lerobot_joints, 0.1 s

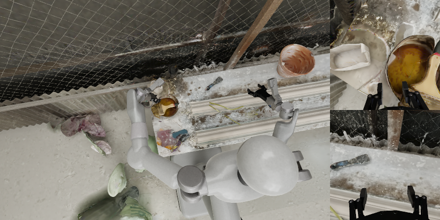R joints -5 13 25 -118 -15 55 52, 465 -331 205, 80 19 -57, 24 -97 2, 71. L joints -55 42 55 -55 -14 31 -68, 539 292 114, 20 -45 -87, -83 -55 9, 35. Camera 98 322 1357, 27 -5 -96, -17 -99 1
{"right_j1.pos": -4.8, "right_j2.pos": 12.7, "right_j3.pos": 25.2, "right_j4.pos": -117.8, "right_j5.pos": -15.3, "right_j6.pos": 54.5, "right_j7.pos": 51.6, "right_grip.pos": 100, "left_j1.pos": -55.2, "left_j2.pos": 42.4, "left_j3.pos": 54.5, "left_j4.pos": -55.0, "left_j5.pos": -13.6, "left_j6.pos": 30.6, "left_j7.pos": -67.6, "left_grip.pos": 49}

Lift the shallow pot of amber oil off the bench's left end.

{"right_j1.pos": -4.8, "right_j2.pos": 12.7, "right_j3.pos": 25.2, "right_j4.pos": -117.8, "right_j5.pos": -15.3, "right_j6.pos": 54.5, "right_j7.pos": 51.6, "right_grip.pos": 100, "left_j1.pos": -60.0, "left_j2.pos": 40.5, "left_j3.pos": 61.4, "left_j4.pos": -48.7, "left_j5.pos": -16.4, "left_j6.pos": 26.6, "left_j7.pos": -68.9, "left_grip.pos": 48}
